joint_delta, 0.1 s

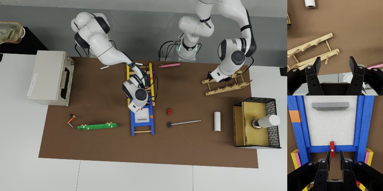R joints 16 35 22 -89 -14 118 39, 563 4 51, -2 -1 -100, 8 -100 1, 22. L joints -20 -24 25 -128 12 103 12, 423 489 260, -1 1 -100, -15 -99 -1, 65. Camera 875 42 1449, -27 -1 -96, -4 100 0

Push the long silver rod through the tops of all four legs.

R495479507524506467483533 L470560504522480533557499
